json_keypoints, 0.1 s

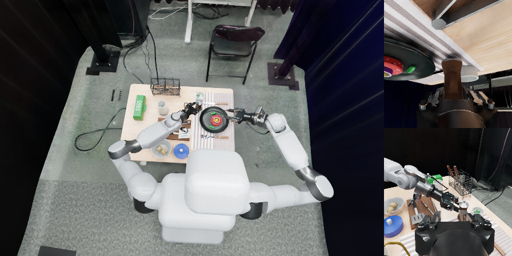R 493 -151 266, 35 81 -48, 92 -40 0, 39. L 641 3 82, 71 -51 -49, 58 82 -1, 38. Camera -21 28 1351, 35 1 -94, 5 -100 1
{"right": {"points": [450.2, -247.5, 322.8, 465.6, -139.0, 265.7, 519.5, -162.7, 265.4]}, "left": {"points": [556.0, 64.1, 140.1, 658.1, 27.0, 81.5, 624.5, -20.5, 81.8]}}

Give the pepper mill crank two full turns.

{"right": {"points": [450.3, -247.5, 322.7, 465.2, -138.9, 265.6, 520.0, -163.0, 265.3]}, "left": {"points": [555.5, 64.6, 133.5, 646.4, 11.8, 74.9, 634.8, -4.5, 75.0]}}
